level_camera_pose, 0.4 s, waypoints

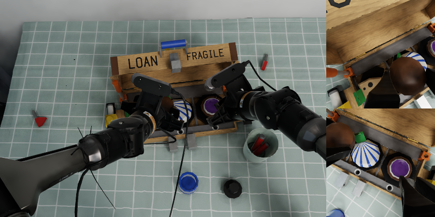R 121 747 315, -28 87 41, 82 0 57, 14. L -26 753 313, 26 77 59, 92 -1 -39, 58. Camera 849, -3 93 38, 100 3 0
R530687329472587541582500557014 L493688328526577559592499461058

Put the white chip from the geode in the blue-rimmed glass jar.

R523686308462589525569509572010 L493688328526577559592499461054
